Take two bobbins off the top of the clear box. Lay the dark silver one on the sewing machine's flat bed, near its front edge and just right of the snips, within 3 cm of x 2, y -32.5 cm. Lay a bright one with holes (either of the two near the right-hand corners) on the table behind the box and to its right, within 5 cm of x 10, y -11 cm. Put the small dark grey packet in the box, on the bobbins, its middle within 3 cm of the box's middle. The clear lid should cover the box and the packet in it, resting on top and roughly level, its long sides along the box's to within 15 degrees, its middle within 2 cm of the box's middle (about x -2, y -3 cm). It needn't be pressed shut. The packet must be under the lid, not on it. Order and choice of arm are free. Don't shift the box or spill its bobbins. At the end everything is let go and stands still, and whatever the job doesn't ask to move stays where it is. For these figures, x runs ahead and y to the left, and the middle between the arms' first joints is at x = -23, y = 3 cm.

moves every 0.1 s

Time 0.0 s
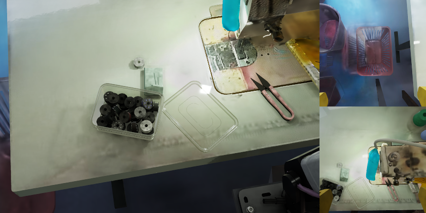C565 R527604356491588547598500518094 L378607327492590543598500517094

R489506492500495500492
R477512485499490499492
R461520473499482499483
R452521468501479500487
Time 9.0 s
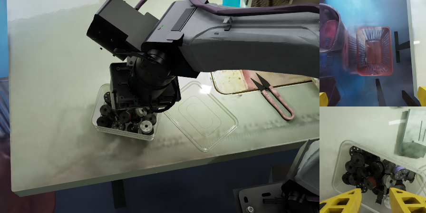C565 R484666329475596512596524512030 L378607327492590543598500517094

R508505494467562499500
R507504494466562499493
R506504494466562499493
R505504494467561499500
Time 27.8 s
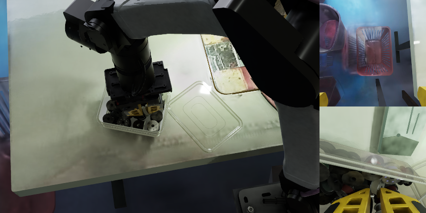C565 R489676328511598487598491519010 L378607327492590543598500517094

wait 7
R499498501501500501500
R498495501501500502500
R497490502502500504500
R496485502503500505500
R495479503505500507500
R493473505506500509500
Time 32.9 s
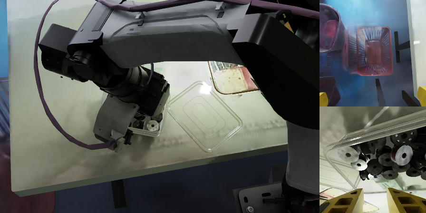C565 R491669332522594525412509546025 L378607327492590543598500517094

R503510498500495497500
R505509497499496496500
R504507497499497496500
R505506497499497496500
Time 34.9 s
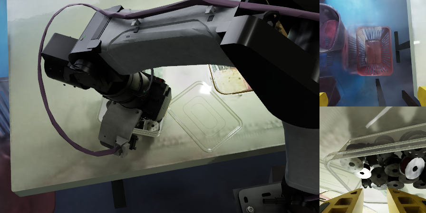C565 R492673332525594524411513543025 L378607327492590543598500517094

R498507501
R497507502
R497507502
R497507502
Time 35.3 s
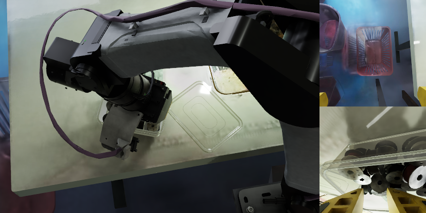C565 R492675332525594524411513543025 L378607327492590543598500517094

R497505502
R497503501
R498502501
R498501501
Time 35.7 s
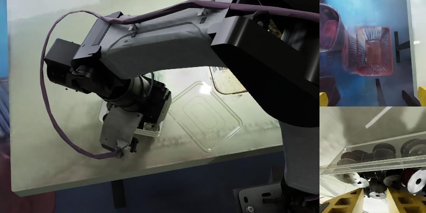C565 R492676332525594525410512543025 L378607327492590543598500517094

R498501501
R498501501
R498501501
R498500501
hold
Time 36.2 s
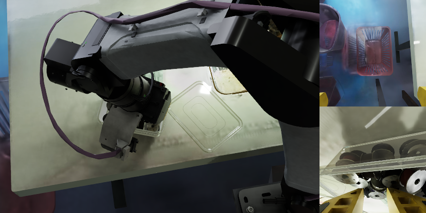C565 R492676332525594525410512543025 L378607327492590543598500517094

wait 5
R498497501501500501500
R497493501502500503500
R496488502503500505500
R494482503503501507500
R493476503504500509500
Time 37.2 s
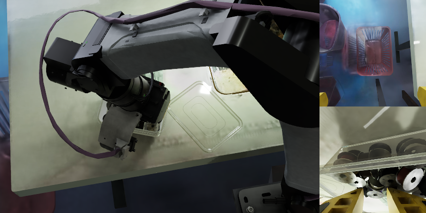C565 R491675332523594526410510543025 L378607327492590543598500517094

R492471503505500510500
R494475502503511513500
R497481500501522514500
R498487498498537518500
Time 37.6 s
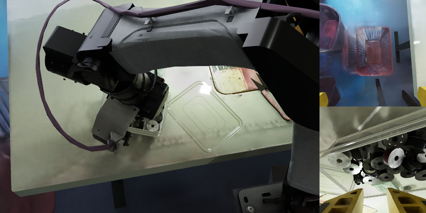C565 R490670333516595527414500552025 L378607327492590543598500517094

R499489496496548521500
R498489495494556525500
R497488494494559526500
R495489493493561527500
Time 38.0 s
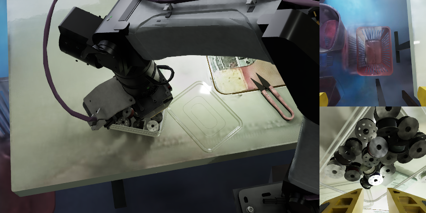C565 R491670332509598517452490587025 L378607327492590543598500517094

R493489493493561528500
R492489493493562529500
R490488494493562529500
R488487497494556527500
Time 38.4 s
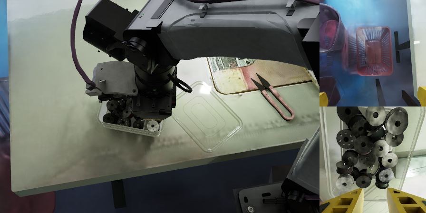C565 R493670330496599510510490599025 L378607327492590543598500517094

R486487499495550525500
R486488501497534519500
R487489502499521514500
R488489503500511510500
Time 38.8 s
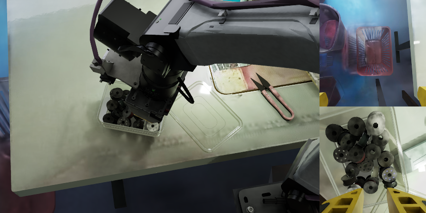C565 R492669329487599510542496591025 L378607327492590543598500517094

R491489502500506508500
R492489502500504507500
R493490502501503507500
R494491502501502506500
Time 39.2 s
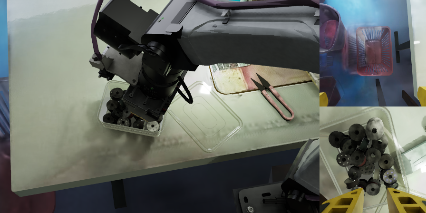C565 R491668329483598511546498589025 L378607327492590543598500517094

R496493502501501504500
R498498501
hold
hold
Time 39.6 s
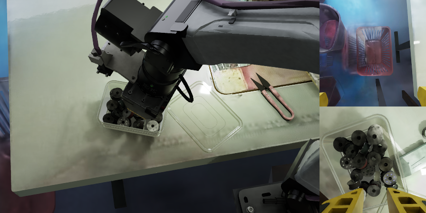C565 R490667330481597511546499589025 L378607327492590543598500517094

hold
hold
R501505502499507499489
R501510504499514498489
R500516504499513498494
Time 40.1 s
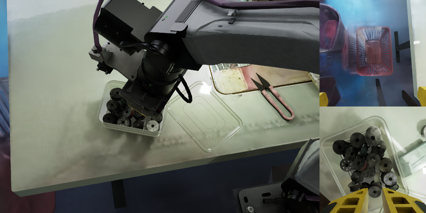C565 R489667330480597512552500586015 L378607327492590543598500517094

R501521503499509497500
R502522502500504497500
R502519502501502497500
R501515503
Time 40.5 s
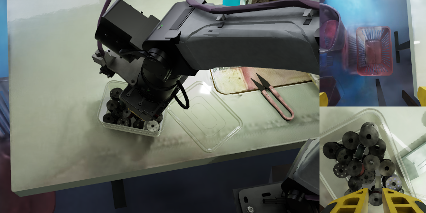C565 R489672330482598511556501583014 L378607327492590543598500517094

R500514503
R501512503
R502512502
R502510502501500497500
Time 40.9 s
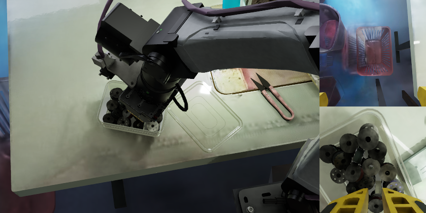C565 R489674330481598511556501583014 L378607327492590543598500517094

R503510501501500497500
R503509501501500497500
R504508501501500497500
R503507501501500497500
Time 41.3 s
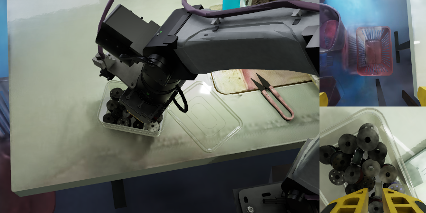C565 R489675330481597512556501583014 L378607327492590543598500517094

R503507501501500497500
R503506501501500497500
R504506501501500496500
R504506500501500497500
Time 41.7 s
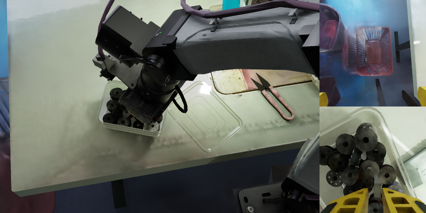C565 R489676330482598512557500582014 L378607327492590543598500517094

R503504500
R502502500
hold
hold
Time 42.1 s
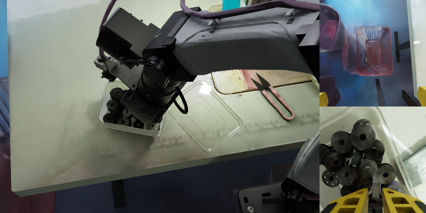C565 R490676330483598512557499582014 L378607327492590543598500517094

hold
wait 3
R500500500500500500495
R500500501500500500495
R500500500
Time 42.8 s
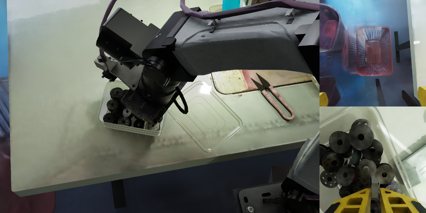C565 R490676331484598513557498582009 L378607327492590543598500517094

R499501500
hold
R499502500
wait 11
R500500499
hold
R500498500
R499496501500500501500
R498493501501500502500
R497489501502500503500
R496484502503500505500
R495479503504500506500
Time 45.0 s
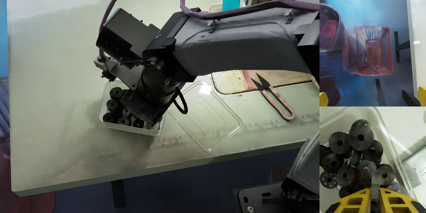C565 R490676331483598514557498582009 L378607327492590543598500517094

R493473504505500508500
R492468505506500510500
R492465505507500511500
R492463505507500511500
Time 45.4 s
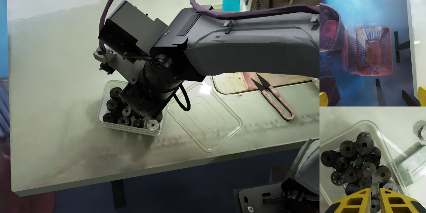C565 R488670332476595518557499582009 L378607327492590543598500517094

R494471503505500508500
R496479502503500506500
R497485502502500504500
R497486501502500503500
R497486501502500503500
R497486501502500503500
